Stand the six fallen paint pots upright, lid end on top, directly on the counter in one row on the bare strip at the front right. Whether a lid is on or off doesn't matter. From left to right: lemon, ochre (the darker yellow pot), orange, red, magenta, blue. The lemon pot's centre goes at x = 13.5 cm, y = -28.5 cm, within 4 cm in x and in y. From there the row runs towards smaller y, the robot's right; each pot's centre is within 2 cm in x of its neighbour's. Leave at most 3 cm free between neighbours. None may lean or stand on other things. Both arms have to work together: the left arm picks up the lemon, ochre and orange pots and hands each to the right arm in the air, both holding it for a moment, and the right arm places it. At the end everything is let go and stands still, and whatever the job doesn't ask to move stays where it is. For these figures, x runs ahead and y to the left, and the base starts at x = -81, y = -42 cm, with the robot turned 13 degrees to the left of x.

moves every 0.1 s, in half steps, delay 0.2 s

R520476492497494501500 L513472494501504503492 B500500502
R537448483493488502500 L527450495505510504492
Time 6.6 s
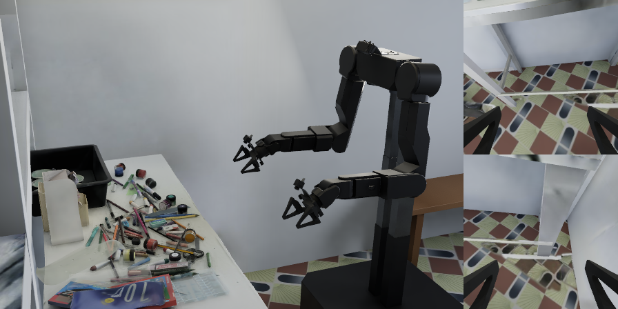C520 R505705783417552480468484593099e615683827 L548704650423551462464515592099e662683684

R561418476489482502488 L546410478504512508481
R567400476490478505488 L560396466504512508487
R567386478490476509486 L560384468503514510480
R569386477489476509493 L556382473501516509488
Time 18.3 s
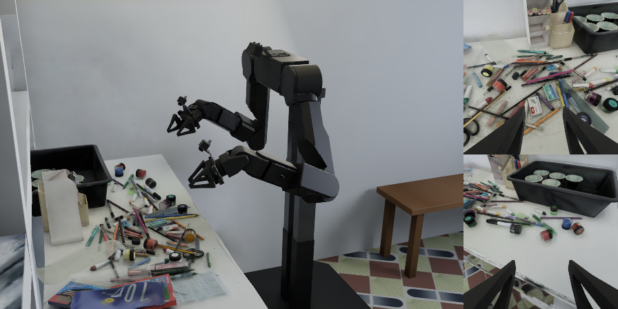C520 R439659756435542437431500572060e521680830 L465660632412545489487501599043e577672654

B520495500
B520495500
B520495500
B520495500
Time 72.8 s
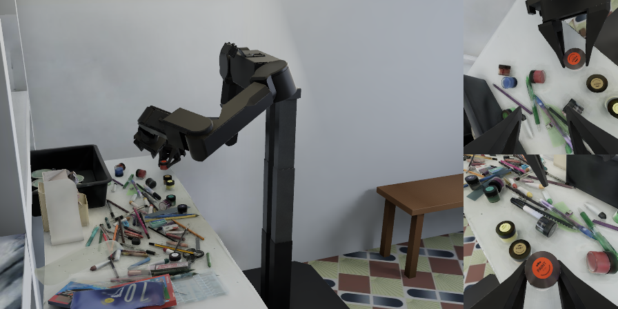C520 R433685729469548418406499534032e488676833 L420667719483582554586539468051e474616636

R506552500504500495490 L444520534470496477500
R510542497 L446528534467496480500
R511526499 L460538524467496484500
R510518501 L468540514471496492500
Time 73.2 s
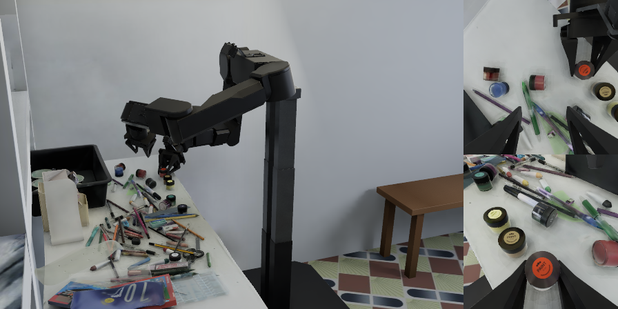C520 R432693729468549419407498536032e489676833 L414672727500592539592515463051e458608654

R510510501 L477534505478498497500
R510510501 L482520502486498497500
R510510501 L488514504494498500500
R510510501 L491516501
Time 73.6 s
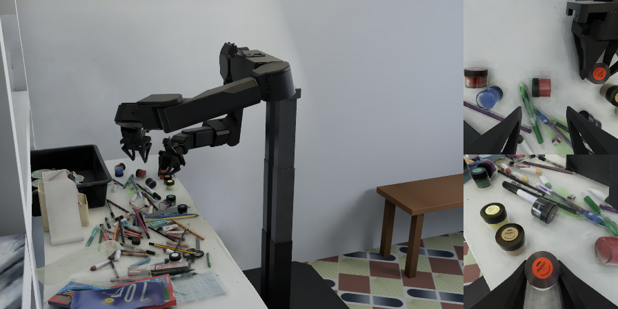C520 R432695730468549419407499536032e490676833 L410680731507597523592502462051e450606670

R508508501 L494518500
R506506500 L500518506
R506506500 L499514508498500499500
R504506499 L497512508e495498515
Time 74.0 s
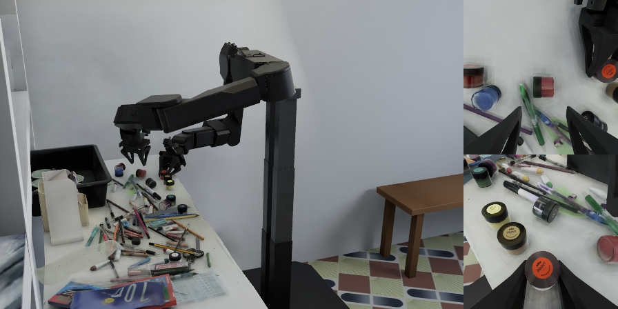C520 R432695730468549419407499536032e490677833 L409683731507598520593501462051e450607672

R504506501 L496514507
R504506501 L496510501
R504506501 L495502502
R504506501 L497502503
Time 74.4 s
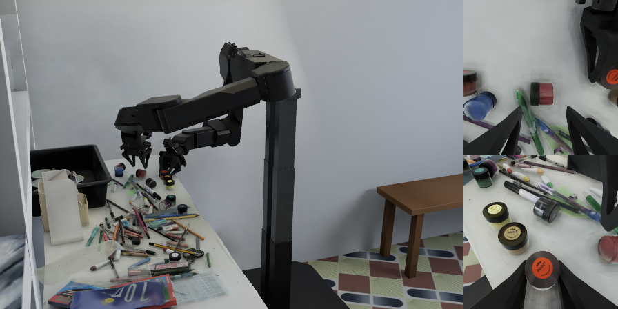C520 R433695729469549419407499536032e490677833 L410686732508598519592500462051e449608674

R504504501 L497500503
R504504501 L497500503
R502504501 L497500503
R502504501
R502504501
R502504501
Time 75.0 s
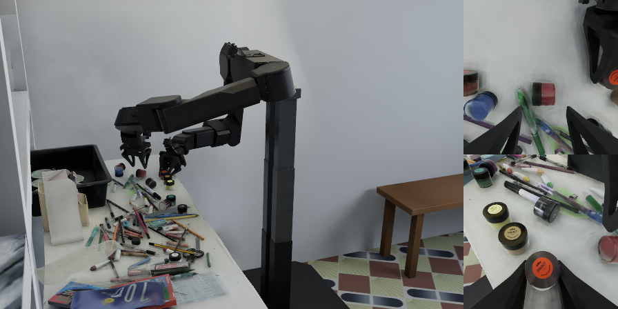C520 R433695729469549419407499536032e490677833 L409686732507598519592500462051e449608674

R502504501
R502504501
R502504501
R502504501
R502504501
R500502500500500500522 L502510501
R500500500500500500522 L504518501
R497496501499500502517 L506524506
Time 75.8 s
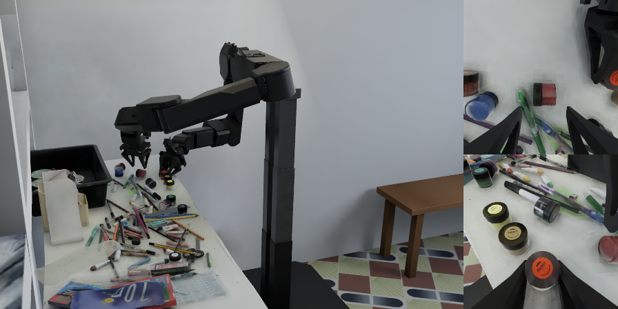C520 R433695729469549419407499535035e490677833 L409686732507598519592501462051e449608675

R487490502 L504522506
R487490502 L502514505
R487490502 L501512503
R487490502 L501512503
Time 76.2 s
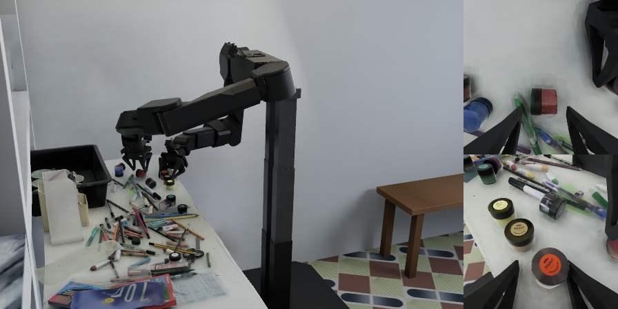C520 R435696729470549418406500534052e491677833 L410690733507598519592501462051e449611676

R487490502 L503512503
R487490502 L503512503
R489492501 L501510503
R494492500 L499506502
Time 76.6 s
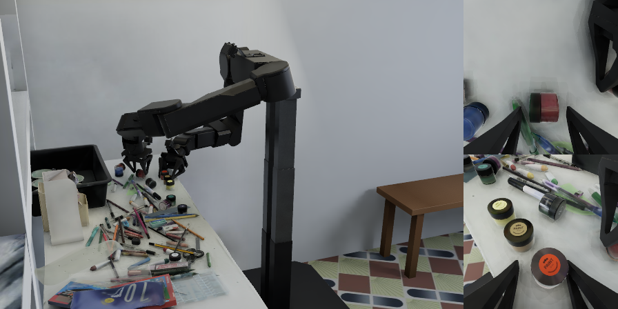C520 R434696729470549418406500534052e491677833 L410693733507598519592501462051e449612676

R494494500
R494494500
R496494499
R498494499
